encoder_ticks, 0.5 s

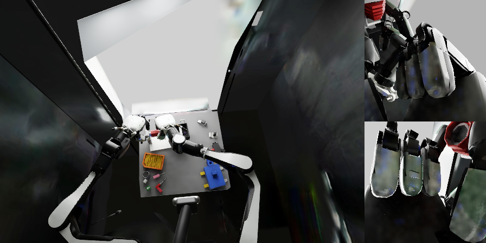R joints -7 -101 86 -69 -40 30, 518 143 121, -10 81 -57, -99 -12 1, 29, tips 47 95 69, 52 43 77, 23 78 2, 36 76 -13, 48 75 -28. L joints 1 -47 61 12 13 34, 491 188 197, -2 -75 -66, 99 -12 11, 23, tips 30 -100 64, 34 -55 69, 9 -85 -1, 27 -83 -16, 40 -82 -29. Camera 74 8 1189, 43 0 -90, -4 -100 -2
1966,901,3022,1266,1597,2384,29,47,95,69,52,43,77,23,78,2,36,76,-13,48,75,-28,2064,1515,2746,2181,2198,2439,23,30,-100,64,34,-55,69,9,-85,-1,27,-83,-16,40,-82,-29

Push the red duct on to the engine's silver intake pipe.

1965,889,3027,1259,1597,2396,22,47,95,70,52,43,77,23,78,2,36,76,-13,48,75,-28,2061,1521,2746,2180,2199,2440,28,30,-100,64,34,-56,69,9,-85,-1,27,-83,-16,40,-82,-29
